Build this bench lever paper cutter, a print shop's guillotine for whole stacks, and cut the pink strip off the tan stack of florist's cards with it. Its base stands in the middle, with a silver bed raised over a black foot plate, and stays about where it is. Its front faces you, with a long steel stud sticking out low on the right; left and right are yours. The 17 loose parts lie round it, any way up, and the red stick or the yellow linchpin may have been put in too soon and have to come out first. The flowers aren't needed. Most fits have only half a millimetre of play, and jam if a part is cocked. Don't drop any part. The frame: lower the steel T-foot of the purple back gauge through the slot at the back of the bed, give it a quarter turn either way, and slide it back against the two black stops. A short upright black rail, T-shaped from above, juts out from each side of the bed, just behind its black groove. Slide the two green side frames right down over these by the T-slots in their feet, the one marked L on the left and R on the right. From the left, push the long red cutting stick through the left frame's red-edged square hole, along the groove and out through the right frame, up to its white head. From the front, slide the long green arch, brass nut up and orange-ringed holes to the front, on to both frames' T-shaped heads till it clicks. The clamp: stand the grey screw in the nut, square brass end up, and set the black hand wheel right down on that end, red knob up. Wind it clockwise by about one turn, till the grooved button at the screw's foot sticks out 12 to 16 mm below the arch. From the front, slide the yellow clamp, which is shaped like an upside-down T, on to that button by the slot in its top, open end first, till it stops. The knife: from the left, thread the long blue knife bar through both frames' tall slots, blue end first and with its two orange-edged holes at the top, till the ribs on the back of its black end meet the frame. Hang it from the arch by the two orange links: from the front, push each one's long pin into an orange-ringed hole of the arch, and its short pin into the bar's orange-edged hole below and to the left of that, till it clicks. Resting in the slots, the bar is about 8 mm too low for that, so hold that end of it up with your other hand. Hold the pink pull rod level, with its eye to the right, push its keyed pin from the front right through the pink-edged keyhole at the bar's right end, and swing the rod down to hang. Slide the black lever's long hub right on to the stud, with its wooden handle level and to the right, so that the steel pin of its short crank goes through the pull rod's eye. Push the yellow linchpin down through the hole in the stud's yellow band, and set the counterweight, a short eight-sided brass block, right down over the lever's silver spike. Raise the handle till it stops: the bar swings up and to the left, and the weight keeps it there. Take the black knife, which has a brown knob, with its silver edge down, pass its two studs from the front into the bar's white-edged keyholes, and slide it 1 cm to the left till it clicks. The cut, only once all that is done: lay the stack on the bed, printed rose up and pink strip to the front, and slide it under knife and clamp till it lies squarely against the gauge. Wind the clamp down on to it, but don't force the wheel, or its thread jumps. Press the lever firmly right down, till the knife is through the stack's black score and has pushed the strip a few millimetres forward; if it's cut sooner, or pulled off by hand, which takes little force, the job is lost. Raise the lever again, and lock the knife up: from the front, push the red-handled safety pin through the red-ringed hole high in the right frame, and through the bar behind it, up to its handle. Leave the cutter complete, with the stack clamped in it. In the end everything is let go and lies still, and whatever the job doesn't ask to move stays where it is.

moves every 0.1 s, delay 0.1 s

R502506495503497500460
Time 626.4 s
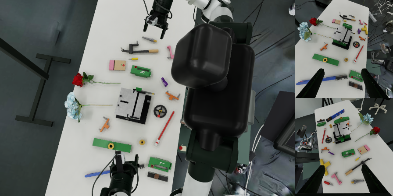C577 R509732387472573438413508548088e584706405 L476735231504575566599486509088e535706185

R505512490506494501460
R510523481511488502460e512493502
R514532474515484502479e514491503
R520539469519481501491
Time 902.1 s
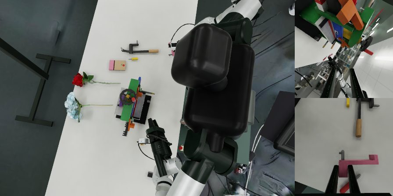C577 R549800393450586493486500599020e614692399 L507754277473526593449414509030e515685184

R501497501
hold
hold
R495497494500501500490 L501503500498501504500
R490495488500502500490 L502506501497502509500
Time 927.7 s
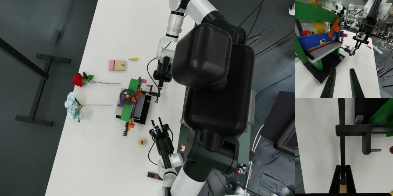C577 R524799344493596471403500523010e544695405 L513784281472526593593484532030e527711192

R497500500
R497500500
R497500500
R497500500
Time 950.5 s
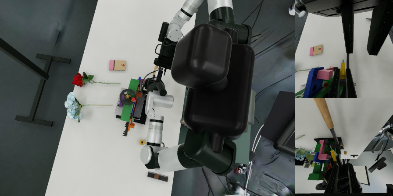C577 R521769346477572435595502469021e570679417 L508778338489575565594530482011e510724234

L515497504512507508490e496495490
L519497503511508505490e496496492
L518499500508507504490e497497493
L513501498504505502490e498498496
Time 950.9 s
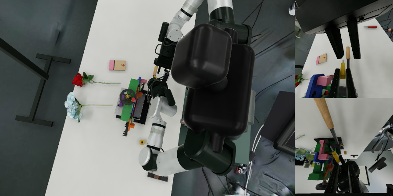C577 R521769346477572435595502469021e570679417 L513776340487561578588543480011e508723230

L506501499e499499498
hold
hold
hold
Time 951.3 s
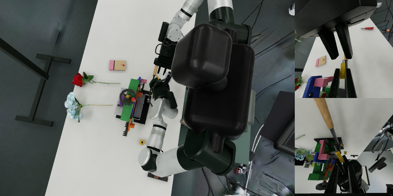C577 R521769346477572435595502469021e570679417 L515776339489559580587545479011e508722229

hold
L500499501501501501490e499499500
L498496502504503504490e497497499
L496494503507505507490e494495498
L498495502508508508490e492493497
L503496501508511509490e492492497
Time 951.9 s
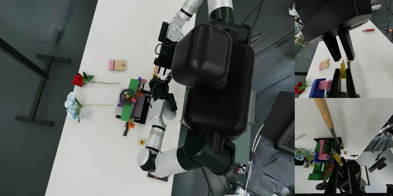C577 R521769346477572435595502469021e570679417 L515774341490552585582552478011e506721229

L507499497506513508490e492492497
L510502494504514507490e492492497
L509504493502512506490e494494497
L507504494501508504490e496496498
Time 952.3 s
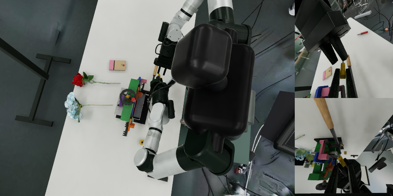C577 R521769346477572435595502469021e570679417 L518773340502543590571563469011e503718228

L503502497e498498499
L500502499
hold
hold
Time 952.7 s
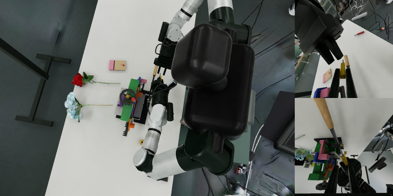C577 R521769346477572435595502469021e570679417 L519774339505543590568565466011e502717227

hold
L502499500500501501490e498498501
L505497501501506503490e495496502
L509496500502513506490e493494503
L510500497502517508490e491492503
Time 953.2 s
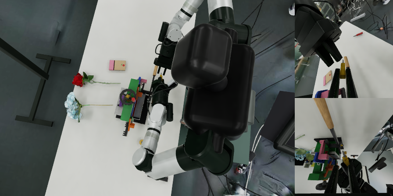C577 R521769346477572435595502469021e570679417 L521773339510542590564567462011e501716228

L509506493500517509490e490491504
L507509491497515508490e491492504
L504508492497510506490e494494502
L501503496499504503490e498498500
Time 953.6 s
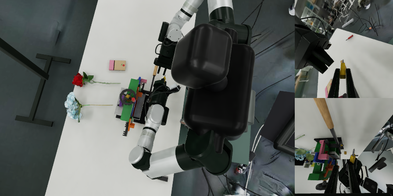C577 R521769346477572435595502469021e570679417 L524775337525544586546573449011e498713229

L500501498
hold
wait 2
L502500500500501500490e500500501
L508498502499505500490e498499504
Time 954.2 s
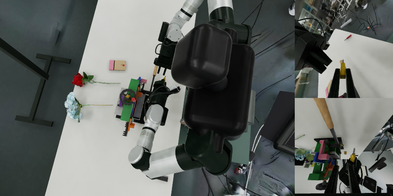C577 R521769346477572435595502469021e570679417 L524775336526545585544573448011e497712230

L515495504499510499490e496497510
L522494505498515500490e495497514
L524496504495517501490e494495518
L523499501493519504490e492493522
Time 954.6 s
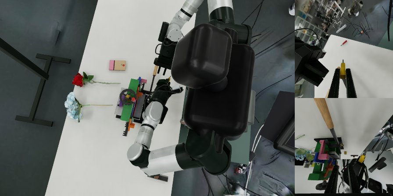C577 R521769346477572435595502469021e570679417 L532774337540548578535570438011e496711234

L520502496490520506490e491491524
L514507491487520508490e491489526
L505510489485519512490e492488527
L494513487484516515490e493487528
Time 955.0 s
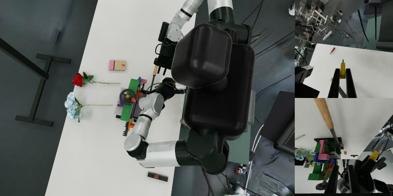C577 R521769346477572435595502469021e570679417 L539777333554565554508560420011e492707243

L484513487483513518490e494486527
L474512488483510521490e495485527
L468507491485506522490e497486525
L464503494487503521490e498487522
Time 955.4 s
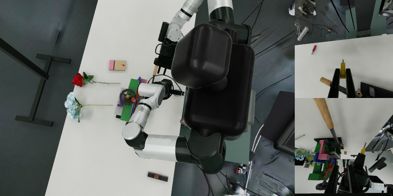C577 R521769346477572435595502469021e570679417 L531782327540588526480536409011e490702254

L465499498490502520490e499488520
L468496501492500518490e500490517
L476495502495499513490e500493512
L486496502498500507490e500496507
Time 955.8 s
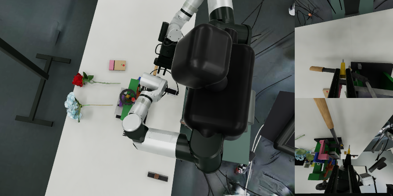C577 R521769346477572435595502469021e570679417 L517782325515598511472515405011e490697261

L495498502e500498503
hold
hold
hold
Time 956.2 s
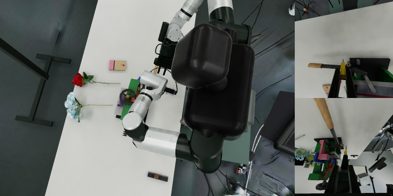C577 R521769346477572435595502469021e570679417 L515782325511599510472513405011e490696263

hold
L495499498497498503490e501499505
L485498494492495509490e503496513
L483496494491494511490e504495515
L491498497495497506490e502498509
hold
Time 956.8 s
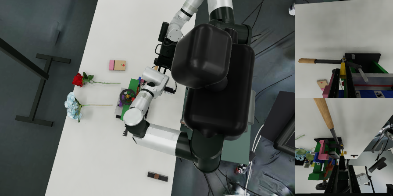C577 R521769346477572435595502469021e570679417 L510781324500600501477501403011e490695266

hold
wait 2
L499500500
L498500500
L498500500
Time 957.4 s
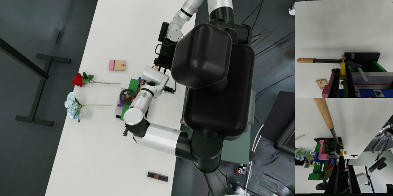C577 R521769346477572435595502469021e570679417 L509781324499600501477500403011e491695267

L498499500
L498499500e498492504
L498500500e498491504
L497502499
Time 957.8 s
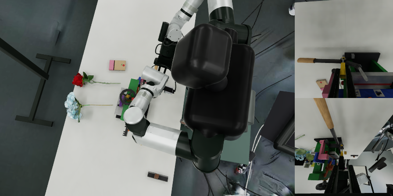C577 R521769346477572435595502469021e570679417 L509781324499600501477500403011e490694267

L499503500
L500503500
L501503500
L501503500
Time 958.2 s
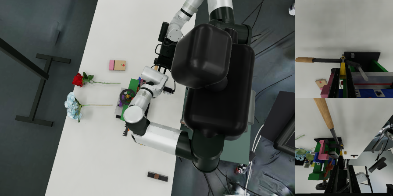C577 R521769346477572435595502469021e570679417 L508781323499600500477500403011e490693268

L501503500
L501504500
L501504500
L501503500
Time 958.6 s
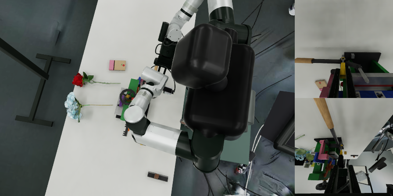C577 R521769346477572435595502469021e570679417 L509782323499600500477500403011e490693268

L500503500
L500503500
L501503500
L501503500
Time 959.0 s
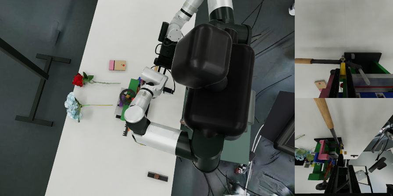C577 R521769346477572435595502469021e570679417 L508783323499600500477500403011e491694268

L501504500
L501504500
L501503500
L501503500
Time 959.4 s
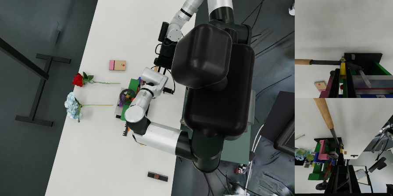C577 R521769346477572435595502469021e570679417 L509784323499600500477500403011e491695268

L501504500
L500504500
L500503500
L500503500
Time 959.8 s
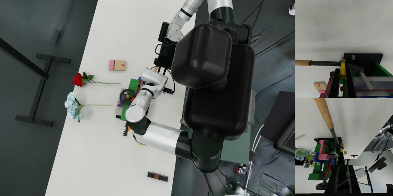C577 R521769346477572435595502469021e570679417 L509785323499600500477500403011e491695268

L500503500
L500503500
L500503500
L500504500
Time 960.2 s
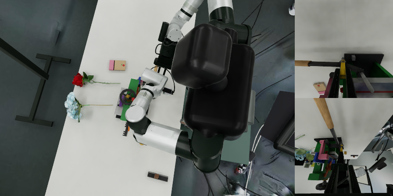C577 R521769346477572435595502469021e570679417 L509786323499600500477500403011e492696268

L500504500
L500503500
L500503500
L501503500
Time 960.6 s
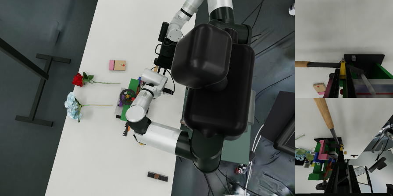C577 R521769346477572435595502469021e570679417 L509787323499600500477500403011e492696268

L501504500
L500504500
L500503500
hold
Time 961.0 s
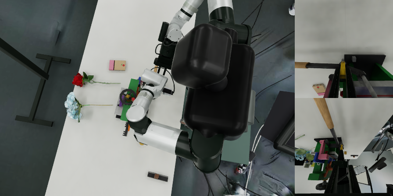C577 R521769346477572435595502469021e570679417 L509788324499600500477500403011e492697268

L500500500
hold
L500499500
hold
L500499500500500500514
L500500500500500500512
L500500500500500500509
hold
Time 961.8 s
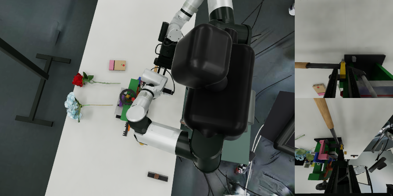C577 R521769346477572435595502469021e570679417 L509788323499600500477500403022e492697268

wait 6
L500491500
L500482500
L499469501
L499460500
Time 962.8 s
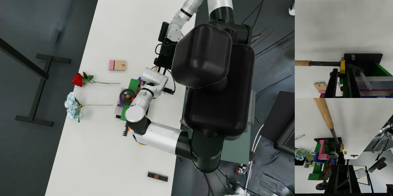C577 R521769346477572435595502469021e570679417 L509784323499600500477500403022e491694268

L498465496501500501531
L498475491502501502531
L496487473502503505519e487479480
L493495458503505508500e485480470
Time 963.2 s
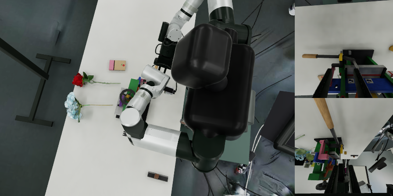C577 R521769346477572435595502469021e570679417 L508772320497600502476501403051e486687263

L492500441503507510500
L493500434504508510500
L495501430504508510500
L495502429503507510500
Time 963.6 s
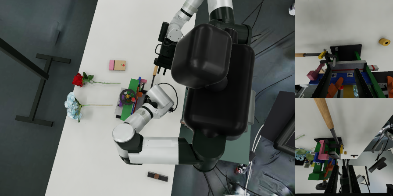C577 R521769346477572435595502469021e570679417 L504770297482598510466503406052e482681245

L496502429503507510500e512507422
L496501429503507510500e523506413
L498502428503505509500
L497502431501505506500
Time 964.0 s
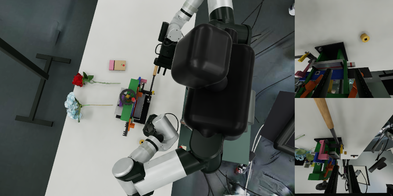C577 R521769346477572435595502469021e570679417 L500770270467592519455502411052e487681216

L501503456501503504500
L497509467501502503500e606530419
L500508483504503506500e644557421
L492514456503501510500e677547425
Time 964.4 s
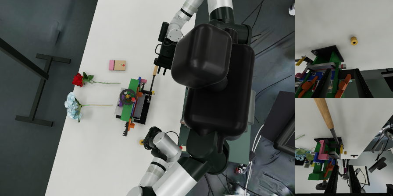C577 R521769346477572435595502469021e570679417 L502772260467591525449504414052e502682194

L483530440500499512500e682545446
L476548422495497514500e673539465
L474562412491493514500e652534484
L478571409488491511500e625530500
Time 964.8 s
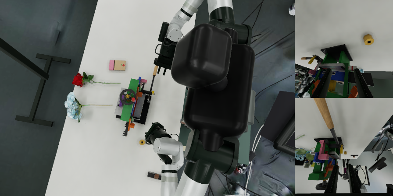C577 R521769346477572435595502469021e570679417 L502778266466586538441513420052e529699184

L489561422488491506500e587521510
L502539457494492500500e541513512
L500512494
L500503499
